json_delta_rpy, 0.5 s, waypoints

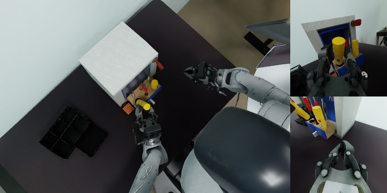R 365 -253 153, 82 51 -27, 53 -85 0, 0. L 385 3 212, 80 -51 32, -46 -86 -23, 32. Camera 253 126 1334, 14 -13 -98, -70 -71 0

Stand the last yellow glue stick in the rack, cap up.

{"right": {"position": {"x": -0.3, "y": 2.4, "z": -0.1}, "rotation": {"roll": 0.1, "pitch": 0.0, "yaw": 0.0}}, "left": {"position": {"x": 4.3, "y": -2.4, "z": 0.5}, "rotation": {"roll": -0.1, "pitch": -0.2, "yaw": 0.0}, "grip": 0.23}}
